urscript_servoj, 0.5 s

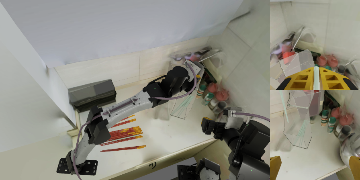R joints -24 29 58 -63 -19 -12, 175 -325 280, 84 0 -54, -1 -100 -1, 94. L joints -59 127 128 -12 -8 -4, 359 -239 345, 62 -76 -19, -77 -64 3, 5. Camera -98 12 875, 56 3 -83, 6 -100 0
servoj([-0.4113, 0.5105, 1.0050, -1.1054, -0.3403, -0.2179]) # right
rq_move(0) # right
servoj([-1.0272, 2.2192, 2.2416, -0.2179, -0.1331, -0.0620]) # left
rq_move(240) # left

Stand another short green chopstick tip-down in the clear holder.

servoj([-1.0263, 2.2971, 2.2995, -0.1872, -0.1379, -0.0691]) # left
rq_move(255) # left
